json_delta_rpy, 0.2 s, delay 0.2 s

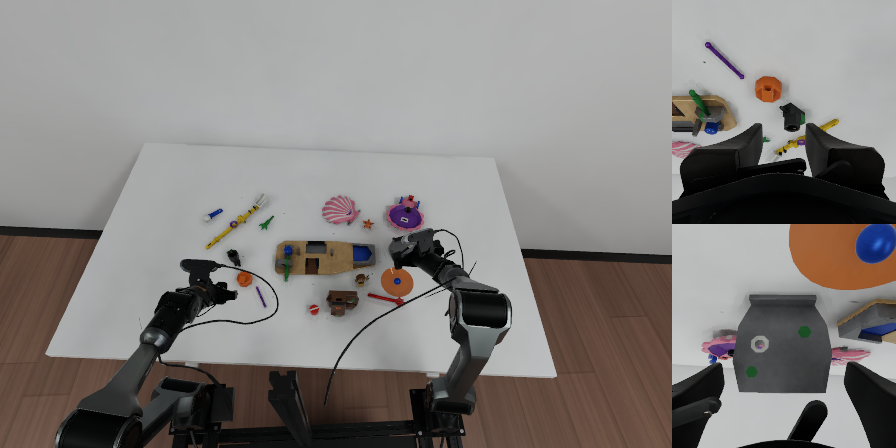R 429 -266 88, 72 25 -65, -33 94 -1, 99. L 258 270 153, 57 -4 -82, 4 100 -2, 35. Camera -156 -22 1053, 57 -2 -82, 1 -100 3

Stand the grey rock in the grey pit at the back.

{"right": {"position": {"x": -1.0, "y": -0.5, "z": 0.5}, "grip": 1.00}, "left": {"position": {"x": -8.9, "y": 8.7, "z": 4.7}, "rotation": {"roll": 1.1, "pitch": -4.4, "yaw": 1.7}}}
